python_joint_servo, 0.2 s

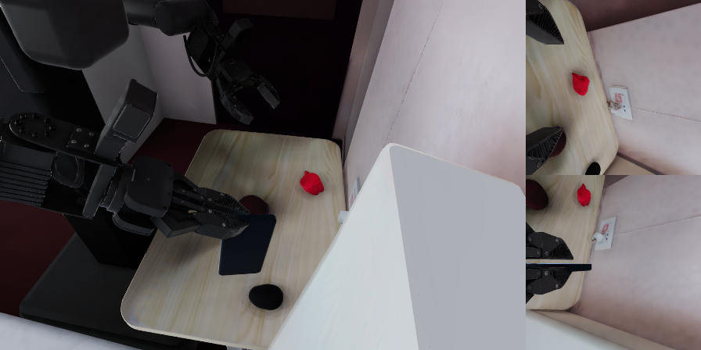R joints 56 -43 -26 -147 -48 31 -4, 341 -261 217, 76 32 -57, 35 -93 -5, 11. L joints 42 23 -10 -144 13 36 0, 309 104 151, 75 -39 -53, -40 -91 11, 106. Camera 427 -499 553, -15 70 -69, 98 22 0
right.servo_j([0.984, -0.748, -0.451, -2.568, -0.845, 0.546, -0.069])
right.gripper.move(0.011)
left.servo_j([0.737, 0.398, -0.177, -2.508, 0.231, 0.636, 0.004])
left.gripper.move(0.106)

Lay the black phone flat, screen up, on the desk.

right.servo_j([0.801, -0.852, -0.429, -2.509, -1.027, 0.656, -0.054])
right.gripper.move(0.000)
left.servo_j([0.618, 0.400, -0.256, -2.480, 0.227, 0.699, -0.023])
left.gripper.move(0.103)
